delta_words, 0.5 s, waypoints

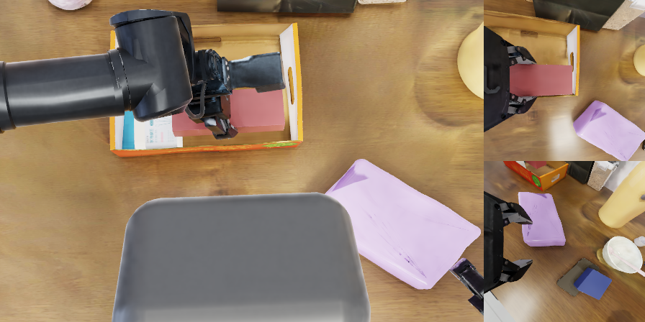R 354 953 14, -8 91 40, 65 35 -68, 77. L -24 971 298, 27 96 2, 6 0 -100, 65. Camera 1082, 0 98 21, 100 0 0

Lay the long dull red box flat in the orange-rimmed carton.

R right 0 tipaway 0 close 1 L right 12 away 6 tipaway 0 close 11
